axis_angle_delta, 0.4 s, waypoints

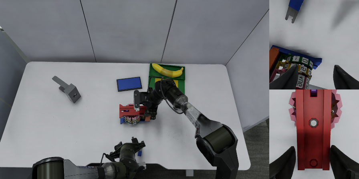R 349 -32 114, -4 25 -97, 100 8 -2, 46. L 201 48 89, 59 4 -81, -32 93 -19, 49. Camera 17 27 952, 46 0 -89, 3 -100 2

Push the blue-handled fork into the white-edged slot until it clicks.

right position: -0.7 -0.6 -1.6; rotation: -0.64 0.77 0.04 3.3; gripper: 0.0
left position: -6.1 -4.8 -4.0; rotation: 0.37 -0.19 -0.91 28.0; gripper: 4.1
